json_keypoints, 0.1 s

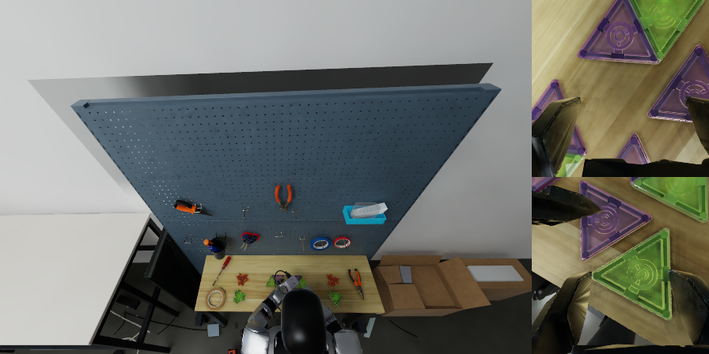R 199 -77 26, 39 31 -87, 52 -85 -6, 59. L 265 6 22, 38 -34 -86, -79 -60 -11, 81. Camera -51 79 1237, 69 5 -73, 3 -100 -4
{"right": {"points": [151.8, -113.9, 130.3, 177.9, -43.7, 28.5, 219.3, -110.8, 23.5]}, "left": {"points": [219.5, 46.2, 125.6, 224.9, -24.8, 16.6, 304.4, 35.9, 27.5]}}

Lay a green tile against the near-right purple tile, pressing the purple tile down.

{"right": {"points": [151.7, -111.6, 130.8, 180.2, -44.4, 29.5, 216.6, -102.5, 24.6]}, "left": {"points": [217.8, 46.0, 123.8, 222.3, -24.8, 14.5, 303.0, 36.2, 25.7]}}
